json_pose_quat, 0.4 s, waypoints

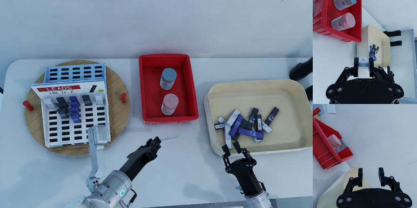R 438 -87 147, 89 41 19, 6 -52 85, 31. L 446 143 197, 69 -57 -44, 3 -59 81, 19. Camera 300 203 868, 35 -10 -93, -3 -99 10
{"right": {"position": [0.438, -0.087, 0.147], "rotation": [0.234, 0.469, 0.431, 0.734], "gripper": 0.031}, "left": {"position": [0.446, 0.143, 0.197], "rotation": [0.417, 0.828, 0.180, 0.327], "gripper": 0.019}}

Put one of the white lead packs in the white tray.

{"right": {"position": [0.476, -0.150, 0.148], "rotation": [0.208, 0.652, 0.312, 0.659]}, "left": {"position": [0.466, 0.251, 0.202], "rotation": [0.267, 0.894, 0.138, 0.331], "gripper": 0.007}}
